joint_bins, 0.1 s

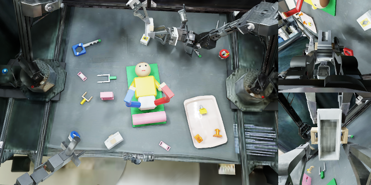R joints -37 27 41 -31 -79 56, 195 -8 146, 10 99 14, 71 2 -70, 52. L joints 48 26 -7 -63 74 45, 230 6 175, -51 -70 -50, 68 3 -74, 31. Camera -292 25 909, 28 0 -96, 5 -100 1

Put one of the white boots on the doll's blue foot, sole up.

128 128 128 128 128 128 207 128 128 128 128 128 128 0
